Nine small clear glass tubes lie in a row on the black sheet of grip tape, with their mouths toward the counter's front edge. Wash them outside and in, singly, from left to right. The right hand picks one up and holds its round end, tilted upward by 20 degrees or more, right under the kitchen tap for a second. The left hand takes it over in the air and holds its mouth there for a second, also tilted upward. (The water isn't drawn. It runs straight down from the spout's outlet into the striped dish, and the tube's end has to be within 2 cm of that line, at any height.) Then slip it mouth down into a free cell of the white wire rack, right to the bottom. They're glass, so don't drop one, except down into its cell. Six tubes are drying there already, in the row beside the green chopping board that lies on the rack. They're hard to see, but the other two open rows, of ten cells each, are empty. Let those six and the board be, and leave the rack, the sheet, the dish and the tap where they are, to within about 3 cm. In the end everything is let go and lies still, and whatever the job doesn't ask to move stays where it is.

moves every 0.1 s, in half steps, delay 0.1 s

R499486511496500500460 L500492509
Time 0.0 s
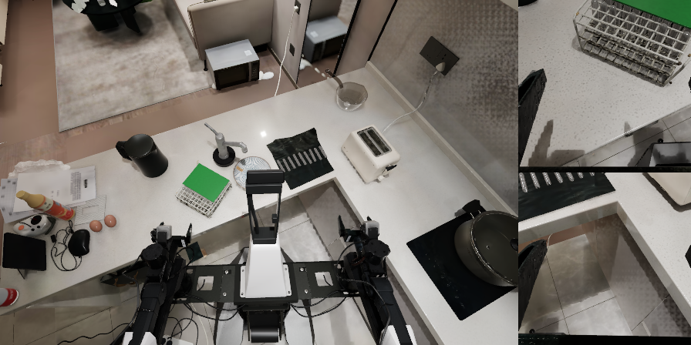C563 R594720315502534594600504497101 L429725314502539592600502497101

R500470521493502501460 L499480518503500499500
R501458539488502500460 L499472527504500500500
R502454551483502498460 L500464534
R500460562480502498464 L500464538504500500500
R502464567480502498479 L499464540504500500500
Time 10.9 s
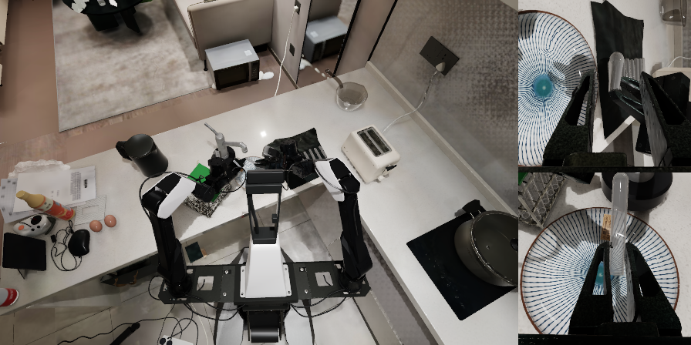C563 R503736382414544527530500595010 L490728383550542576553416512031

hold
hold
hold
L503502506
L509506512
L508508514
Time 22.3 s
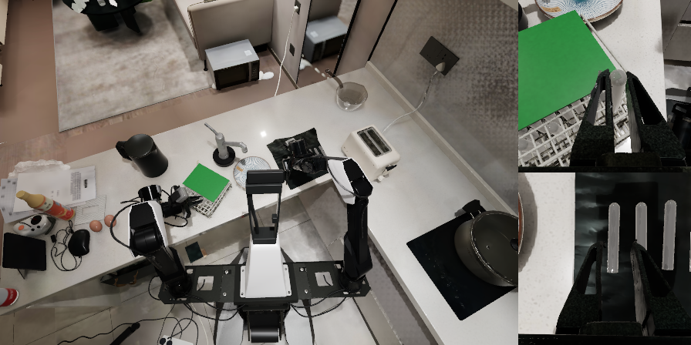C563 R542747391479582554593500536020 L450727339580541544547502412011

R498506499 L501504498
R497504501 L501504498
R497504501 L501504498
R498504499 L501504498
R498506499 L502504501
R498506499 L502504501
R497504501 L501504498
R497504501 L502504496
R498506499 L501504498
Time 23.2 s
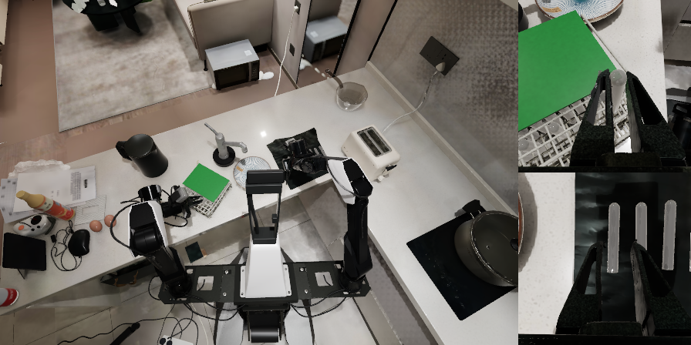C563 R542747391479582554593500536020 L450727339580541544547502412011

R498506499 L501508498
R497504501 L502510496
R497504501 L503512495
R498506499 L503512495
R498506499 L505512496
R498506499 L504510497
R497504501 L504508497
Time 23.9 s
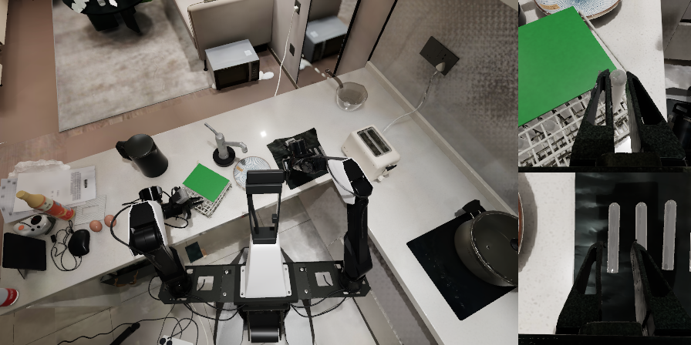C563 R542747391479582554593500536020 L451728338580541544547502412011

R497504501 L501506498
R498504499 L502506496
R498504499 L501504498
L501504498
L501504498
R498504499 L501504498
R498504499
hold
L503504499
L503504499
L501504498
hold
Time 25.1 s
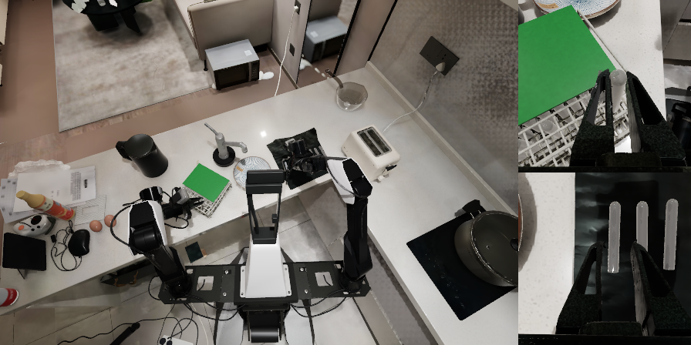C563 R541748391480582554593500536020 L451729338580541544547501412011

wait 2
L500506500
L500508500
L500510500
L500510500
L500512500
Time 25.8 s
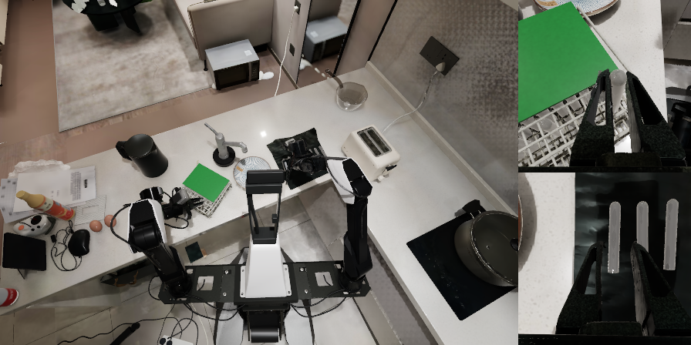C563 R541748391480582554593500536020 L451730338580541543547501412011

L503512499
L503514499
L503516499
L503514499
L504508497
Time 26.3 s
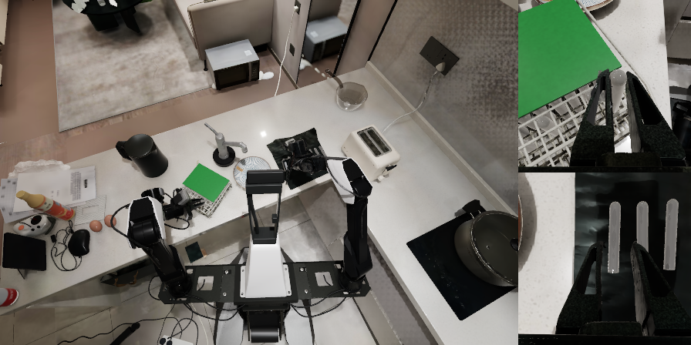C563 R541748391480582554593500536020 L451733338580541543547501412011

L501504498
L501502498
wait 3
R503514495 L500506500
R506528489 L500510500
R505538487 L501512498
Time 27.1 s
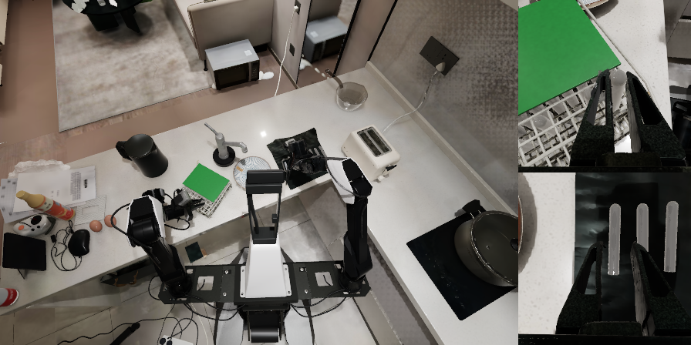C563 R541749391479581555593500536020 L451734338580541543547501412011

R506538489496498498500 L501512498
R506532494 L501512498
R505528496 L500514500
R503522499 L503512499
R501520498 L503512499
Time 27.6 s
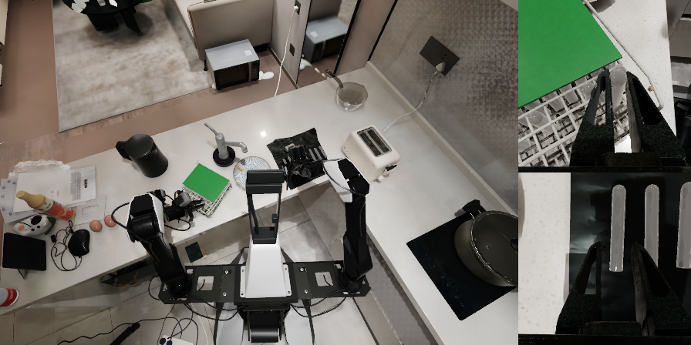C563 R542756389479582554593500536020 L451737338580541543547501412011

R503514499 L501508498
R504514497 L500508500
R503514499 L500510500
R501518498 L501512498
R503520499 L501512498
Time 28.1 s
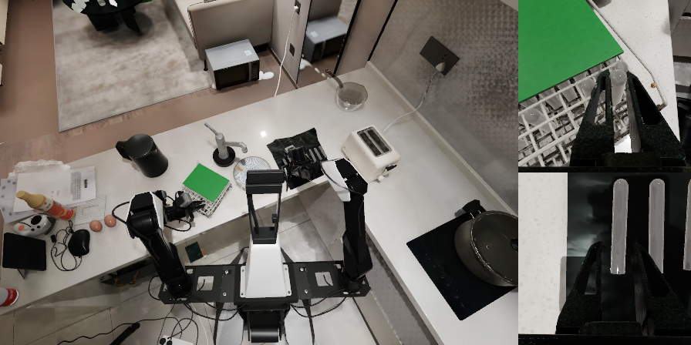C563 R542758389479582554593500536020 L451739338580541543547501412011

R504514497 L501508498
R504508497
hold
hold
hold
R502502501500500500480 L500500500500500500521
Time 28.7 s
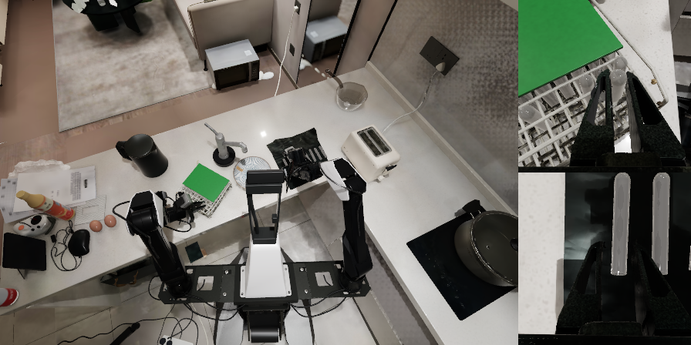C563 R542760389479582553593500536020 L451740338580541543547501412011

R500502500500500500480 L500500500500500500521
R500500500500500500490 L500500500500500500515
R501500498500500500491
R501500498499500502491
hold
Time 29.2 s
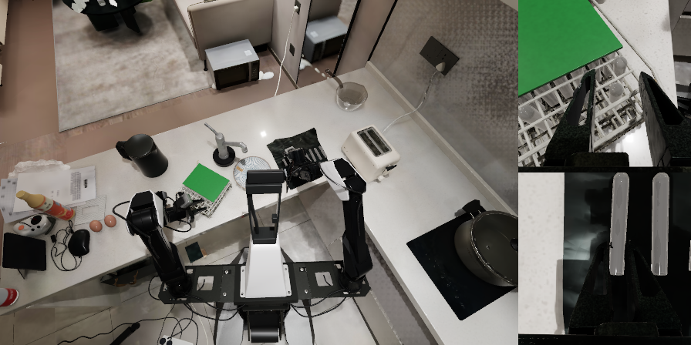C563 R542761389479582554593500536010 L451740338580541543547501412030

hold
R501484498 L500482500
R501466498 L500466500
R498442499 L504444509501496498500
R494420506504498502491 L507432517499494497500
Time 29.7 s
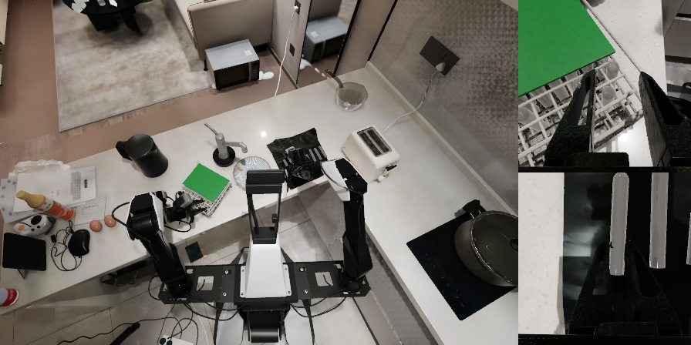C563 R543759388479583551593500537010 L451737337580542542548497412030

R473418504511486508491 L521444528493488492500
R456426501516476513491 L533460541487480486500
R447446494515470515491 L544476540487480482500
R445460493515468515491 L546486537484480480500
R443470492516468516491 L546492537484480480500
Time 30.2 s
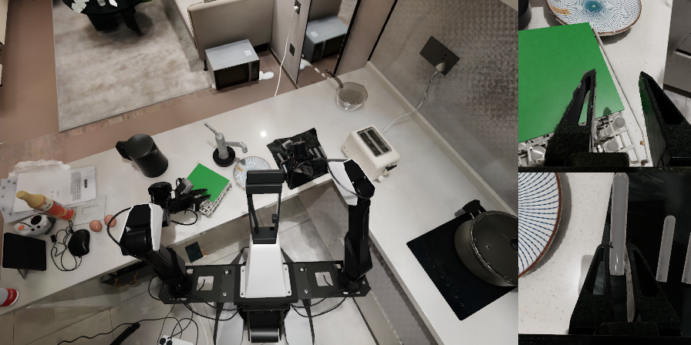C563 R535745388464577553585504553010 L457727347576539552562480424030

R444478490516468516491 L544496536481480481500
R444482490515468515491 L545498534481482481500
R444488490513466514491 L546498537481480481500
R443492492513466514491 L545500538479480480500
R445496493512468516491 L546498541481480481500
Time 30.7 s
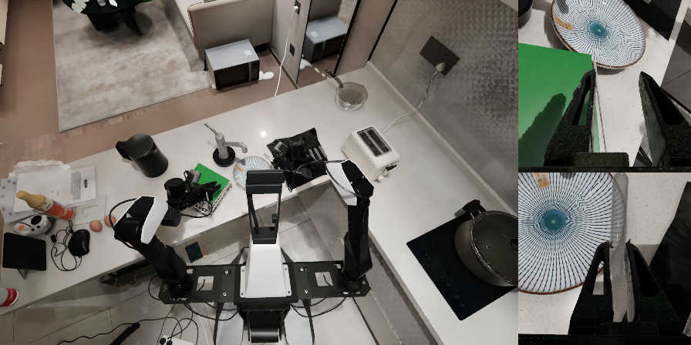C563 R521740385439563547565505576010 L466727356570537561571455445030

R449496493511472513491 L545498543481480481500
R455498494510476510491 L546498541480480478500
R460496494509480509491 L545500543481478481500
R466496495507482508491 L545502543481478481500
R471496495505486507491 L546500541481480481500
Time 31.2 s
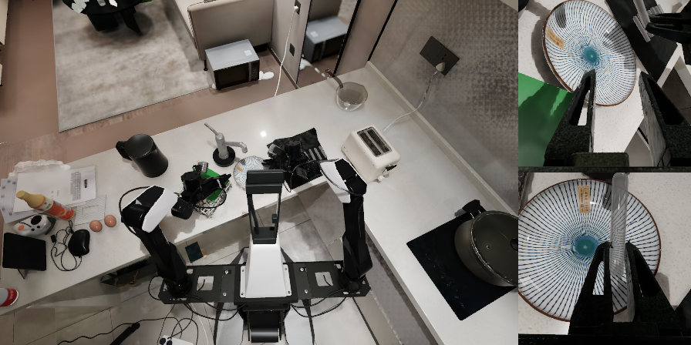C563 R511738384423552537546504589010 L476727367562537569570435472030

R474498497506488506491 L542500539480480482500
R477498496506488506491 L538498534484482484500
R480498498504490505491 L534498530487486486500
R483496498504490505491 L528500524488488489500
R481496497504490505491 L523502521490490490500
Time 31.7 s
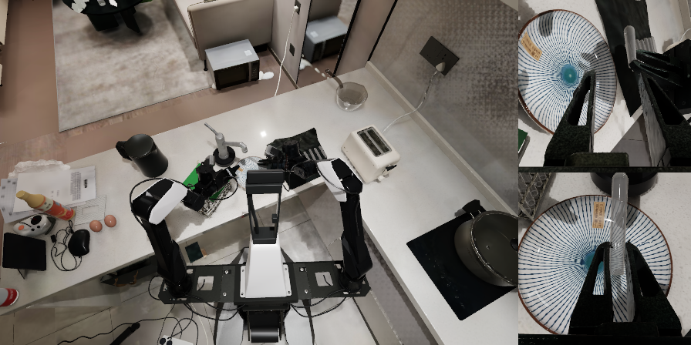C563 R506738383417547531536502593010 L484728376555539573562422495030

R481498497503492504491 L520500518493492492500
R480498496503490504491 L516500516492492493500
R486498497502494501491 L514500512494494494500
R492500498 L514498512496494495500
R495500497 L512500511494494494500
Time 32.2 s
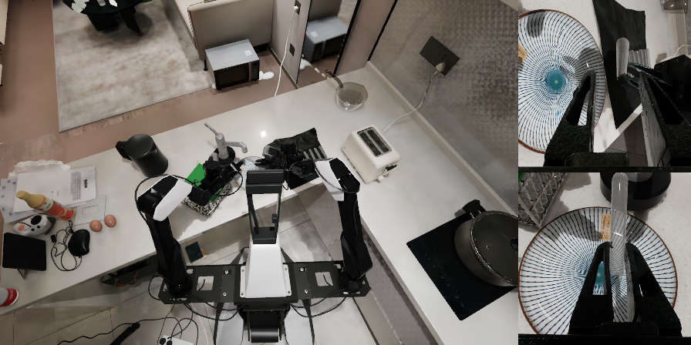C563 R503737383414544527530500595010 L488728380552541575557418505030

L512500511494494494500
L511500513496494495500
L512500511496496495500
L508500507
L503498504
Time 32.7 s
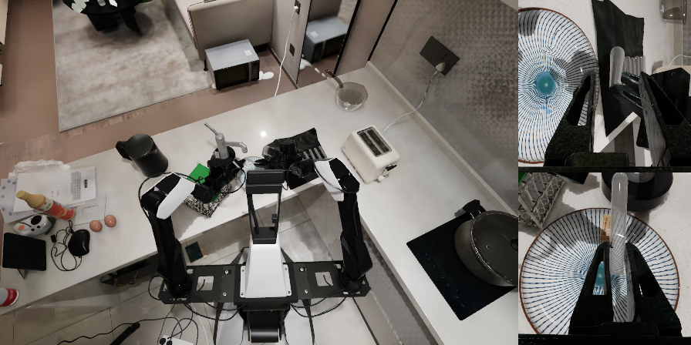C563 R503737382414544527530500595010 L490728382550542575553416511030

hold
hold
L505502507
L508506514
L510510515
L508510514
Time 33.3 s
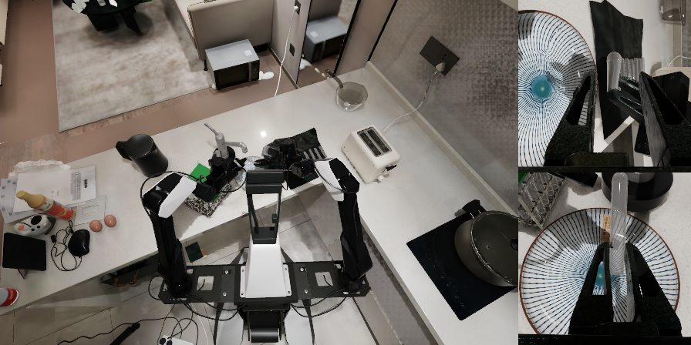C563 R502737382414544527530500595010 L491729384551542576553416511030

L507508513
L507506513
L507506513
L505506512
L505506512
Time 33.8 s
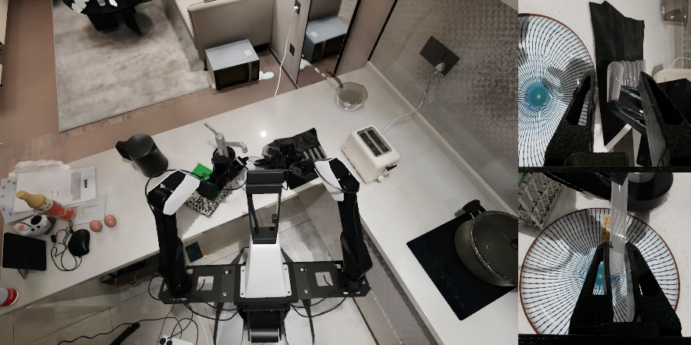C563 R502737382414544527530500595010 L494730387551542575553416511030

L505506512
L502504508
L500502504
hold
hold
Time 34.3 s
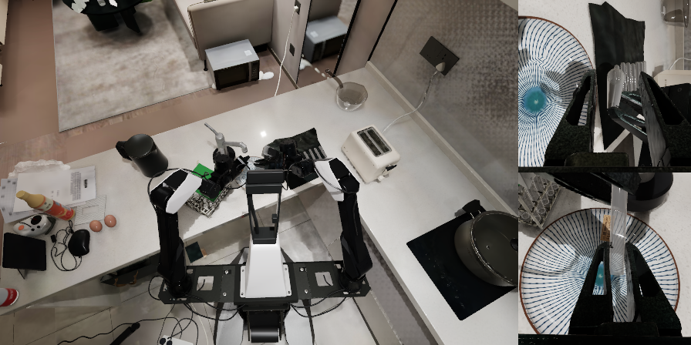C563 R502737382414544527530500595010 L495731388551542575553416511030

hold
L499502502500500500471
L499502502500498500471
L499500502500498500484
L500500500500500500491
L499500502500500500491
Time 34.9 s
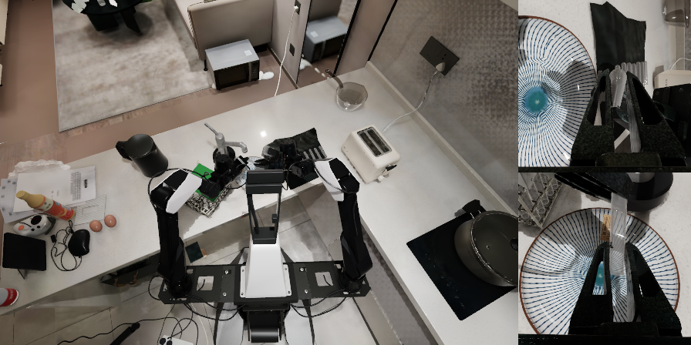C563 R502737382415544527530500595010 L495731388550542575553416512011

L500500500500500500491
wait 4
R502500501500500500514
R502500501500500500513
R502500501500500500510
hold
hold
hold
R516492495
R531484489
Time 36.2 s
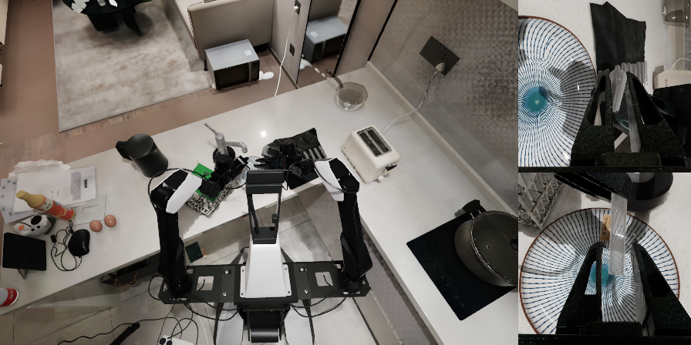C563 R503737382414544527530500595020 L495731388550542575553416512011

R554476493499506497500 L483494493492496498491
R572468498497514496500 L467490485482492495491
R578474508493526492500 L451476480479488493491
R577482517490534485500 L447470480477486492491
R569490519488534484500 L445472479477486492491
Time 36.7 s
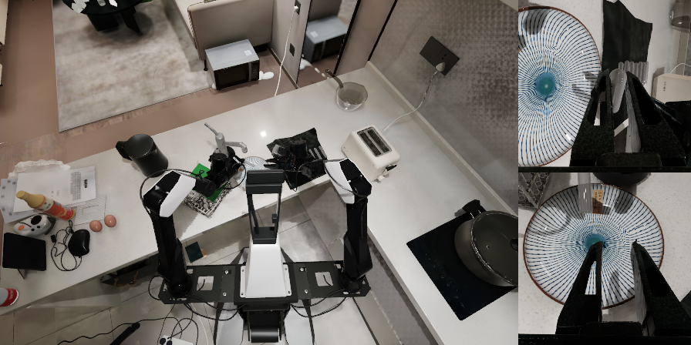C563 R516735381420550534541504591020 L489730385548550572549417526011

R565494519488534484500 L446474477477488492491
R561498522488536484500 L466478488472472471491
R559500521488536484500 L484482500466456450491
R557500522488534484500 L496494503464452444491
R557500524488534484500 L496496503464452444491
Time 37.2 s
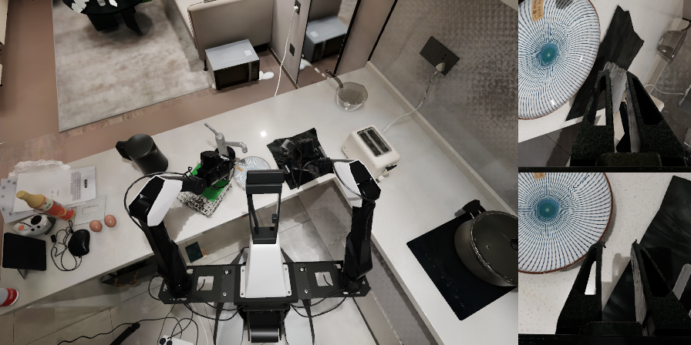C563 R530736386442566547567506574020 L481727381546558568514420558011

R556502526488534484500 L497496501464454444491
R555506525488534484500 L497498501463454446491
R549510522487532486500 L496496503463452446491
R544516519489528487500 L496496503464452444491
R535522515490522490500 L496496503481474469491
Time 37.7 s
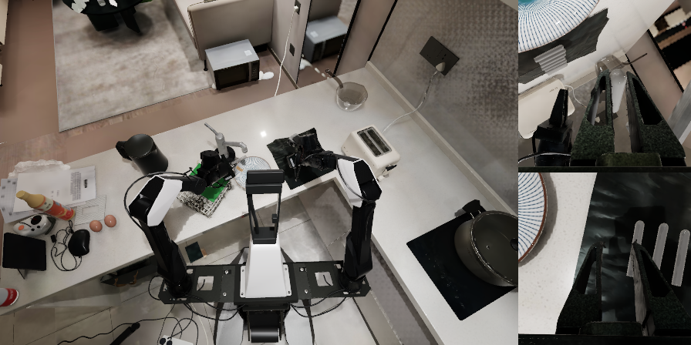C563 R543738392466578553586503551020 L481727381546558568449455573011

R526526510491516491500 L497498501497494494491
R517526507496510495500
R511526506497506496500
R507522504 L499496502
R504520502 L499496502
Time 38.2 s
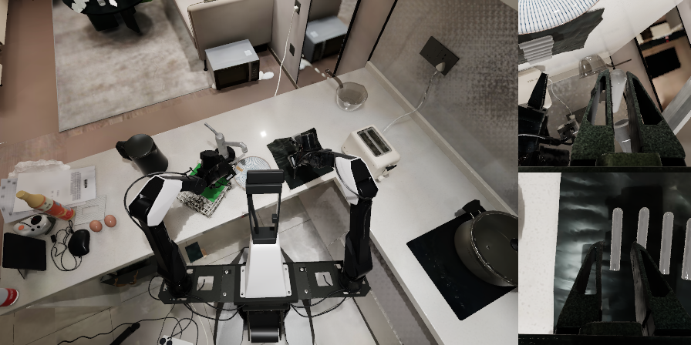C563 R547743394476582552591500542020 L481727381546558568440464572010

R504520500
R504520500
R504520500
R504518502
R504512502
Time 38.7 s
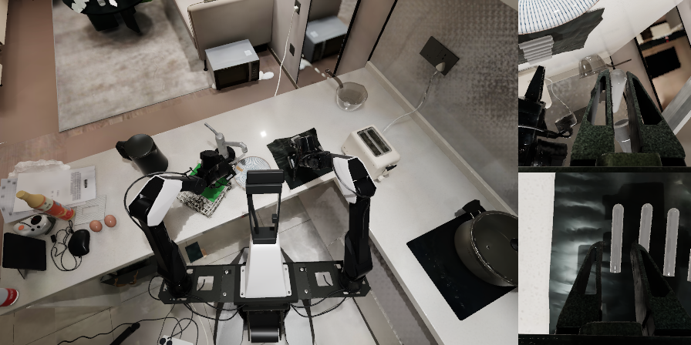C563 R548747394476582552591500541020 L481727381546558568440464571010

R504508500
R504504502
R504502502
L500498500521526532491
L500500500542554564491
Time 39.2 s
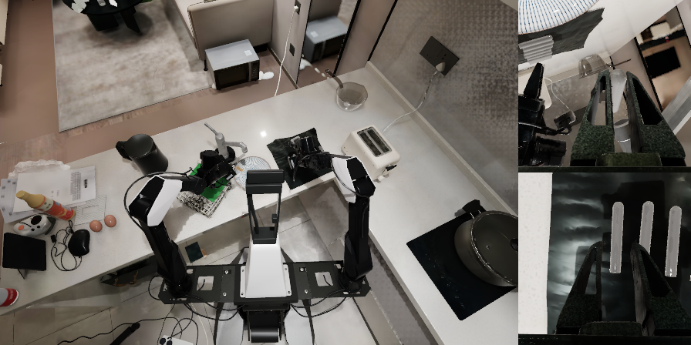C563 R548748394477582552591500541020 L481727381546558568445458572010

L500500500549562572491
L501500498549562572491
L501500498548562572491
L501500498547562573491
L500500500548560574491
